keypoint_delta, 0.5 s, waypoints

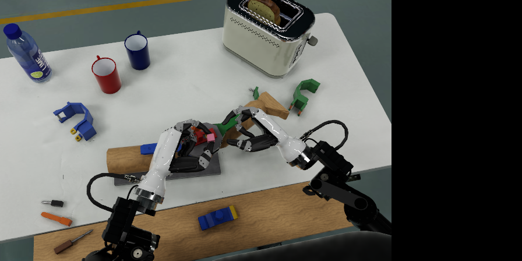R 66 622 321, -85 -41 -33, -18 -35 92, 32, tips -59 124 176, -65 178 194, -64 126 142, -82 132 131, -102 138 120. L 31 602 298, 97 -9 24, -26 -31 91, 13, tips 20 128 183, 22 179 192, 28 136 142, 50 141 136, 71 145 129. Camera 867, 0 89 46, 100 0 0

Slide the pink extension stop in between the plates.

R556454493484494533503492546t500500500i500499500 L500494507512545465499541488t500500500m500500500r500500500
